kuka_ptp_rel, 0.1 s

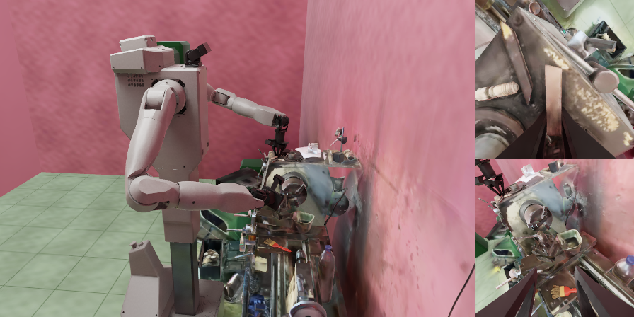R joints 0 -57 26 105 -52 -14 34, 500 -190 319, 40 85 -35, 82 -50 -28, 45. L joints 31 71 -49 -98 -17 -21 78, 490 429 297, -7 -8 -99, -74 67 0, 17. Torso joints -94. Base. Head 5 60. Camera 497 -1635 1024, -11 93 -34, 99 12 0

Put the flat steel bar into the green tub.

R: GRIP(44.9)
L: PTP_REL {A1 0.31, A2 0.51, A3 0.13, A4 -0.74, A5 1.10, A6 0.08, A7 1.16}
L: GRIP(0.0)
